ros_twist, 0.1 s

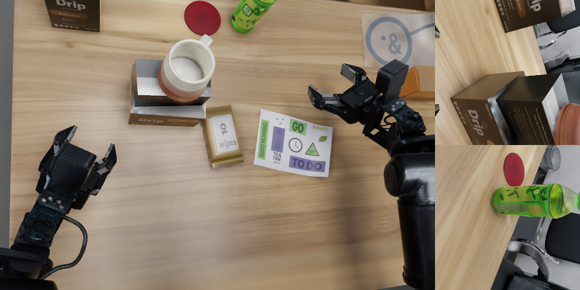R 441 -254 110, 74 37 -56, 49 -87 8, 93. L 305 238 97, 76 -34 -55, -46 -88 -8, 64. Camera 180 213 762, 16 -30 -94, -7 -95 29

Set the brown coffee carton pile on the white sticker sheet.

right_twist: {linear: {x: -0.039, y: 0.149, z: -0.031}, angular: {x: -0.05, y: 0.00, z: 0.41}}
right_gripper: {position: 0.088}
left_twist: {linear: {x: 0.103, y: 0.030, z: -0.002}, angular: {x: 0.11, y: -0.14, z: -0.42}}
left_gripper: {position: 0.049}
